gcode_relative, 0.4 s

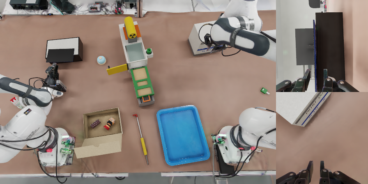R 468 -392 254, 0 0 -100, -61 -79 0, 15. L 481 591 75, 100 -8 -4, -4 2 -100, 26. Camera -86 18 1053, 35 1 -94, -1 -100 -1

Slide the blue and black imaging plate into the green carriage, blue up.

T1 G91 G1 X0.0 Y0.0 Z0.0 A0.0 B0.0 C0.0 S14.6
T2 G91 G1 X3.9 Y-19.1 Z-3.2 A-0.2 B-0.3 C0.2 S26.0
